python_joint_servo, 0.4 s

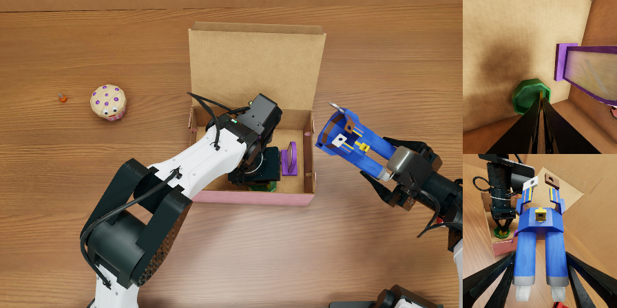R joints -28 62 33 -24 -63 -73, 274 -230 189, 68 64 -36, 73 -56 39, 65. L joints -37 117 76 -39 18 -35, 289 -42 37, -5 -36 -93, -7 -93 36, 3. Camera 23 42 902, 35 -1 -94, -3 -100 0
right.servo_j([-0.487, 1.078, 0.572, -0.411, -1.094, -1.282])
right.gripper.move(0.065)
left.servo_j([-0.651, 2.034, 1.330, -0.682, 0.322, -0.613])
left.gripper.move(0.003)

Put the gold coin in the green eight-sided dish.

right.gripper.move(0.024)
left.servo_j([-0.651, 2.035, 1.330, -0.680, 0.322, -0.615])
left.gripper.move(0.015)
